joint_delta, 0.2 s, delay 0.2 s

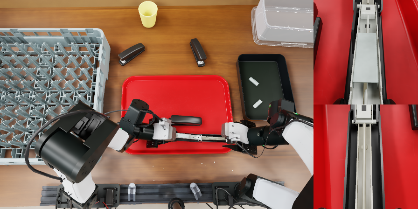R joints -21 82 32 -51 -34 -108, 171 -209 51, 5 59 -81, 99 -11 -1, 46. L joints -31 112 26 36 51 46, 191 -32 17, -8 -88 -47, -100 9 0, 29. Camera 64 30 785, 31 0 -95, -2 -100 0

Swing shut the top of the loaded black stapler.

R495524480536509498501 L501499501488505509471
